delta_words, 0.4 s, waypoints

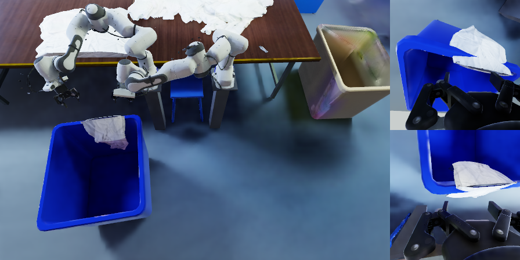R -495 1264 876, -27 93 -23, -95 -30 -10, 89. L -837 1261 857, 25 91 -32, 87 -7 48, 89. Camera 1350, 2 88 47, 100 -2 0

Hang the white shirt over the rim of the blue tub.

done
